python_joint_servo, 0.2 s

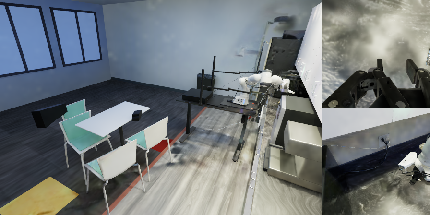R joints -63 63 80 -133 -84 116 -131, 497 146 92, 12 -2 -99, 31 -95 5, 41. Camera 162 -2722 1048, -46 78 -41, 86 51 0
arm.servo_j([-1.096, 1.107, 1.400, -2.315, -1.471, 2.021, -2.289])
arm.gripper.move(0.041)

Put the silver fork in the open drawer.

arm.servo_j([-1.037, 1.127, 1.352, -2.186, -1.445, 1.984, -2.380])
arm.gripper.move(0.040)
